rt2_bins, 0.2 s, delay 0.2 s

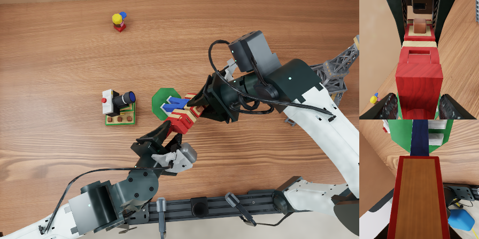R 220 3 265, -2 77 -64, -53 -55 -65, 31. L 170 62 257, 82 -51 -27, -55 -54 -64, 31. Camera -4 50 883, 31 -1 -95, -7 -100 -1

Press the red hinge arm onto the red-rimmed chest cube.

0 123 130 131 131 132 133 214 128 128 128 129 129 128 213
